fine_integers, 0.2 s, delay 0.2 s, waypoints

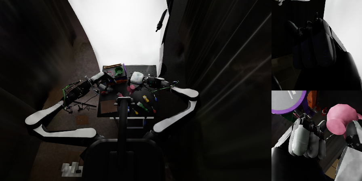R 424 -52 104, -33 56 -76, -55 -77 -32, 44, tips 36 105 71, 37 36 77, 23 74 6, 39 72 -7, 54 70 -19. L 355 80 261, -38 -92 7, 92 -38 7, 37, tips 35 -105 75, 36 -42 78, 19 -74 13, 34 -73 -1, 48 -73 -14. Camera -162 -47 1163, 46 -2 -89, -7 -100 -1
42435,-5208,10404,-24832,6477,6734,4382,3587,10482,7109,3735,3645,7725,2305,7433,583,3881,7238,-683,5421,7047,-1935,35528,7956,26085,14535,8955,-14819,3659,3523,-10479,7482,3560,-4188,7780,1934,-7366,1348,3405,-7327,-62,4844,-7289,-1435

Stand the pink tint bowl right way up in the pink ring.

42617,-734,15871,-17386,7543,9146,0,3586,10489,7110,3730,3568,7743,2304,7433,582,3880,7238,-684,5420,7047,-1935,37741,8723,28196,16077,8374,-8357,3347,3513,-10554,7498,3558,-4117,7798,1935,-7366,1348,3404,-7327,-63,4842,-7289,-1438
